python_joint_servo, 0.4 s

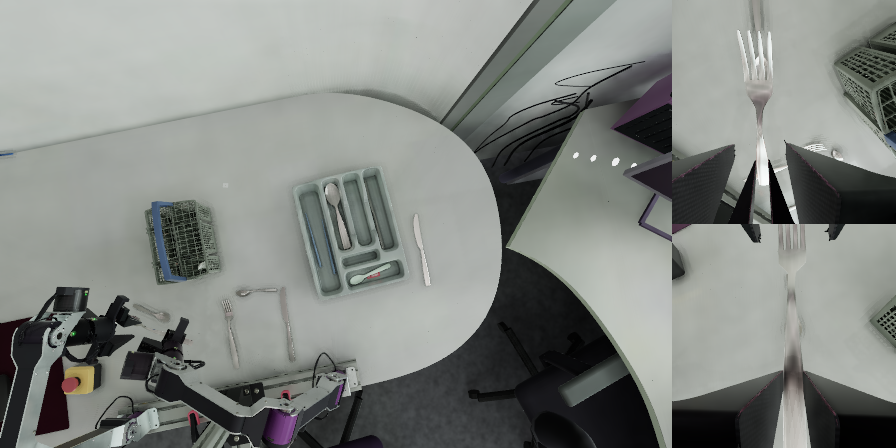R joints 63 112 86 -36 4 8, 229 125 126, 27 39 -88, 81 -58 0, 15. L joints -12 101 91 -87 15 -64, 274 187 182, -16 -24 -96, 81 -58 1, 34. Camera 348 -358 1094, 10 -2 -99, -20 -98 0
right.servo_j([1.102, 1.947, 1.507, -0.629, 0.069, 0.140])
right.gripper.move(0.015)
left.servo_j([-0.208, 1.771, 1.588, -1.512, 0.268, -1.124])
left.gripper.move(0.034)

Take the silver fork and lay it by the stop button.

right.servo_j([1.098, 1.946, 1.505, -0.628, 0.070, 0.142])
right.gripper.move(0.000)
left.servo_j([-0.215, 1.772, 1.571, -1.493, 0.272, -1.125])
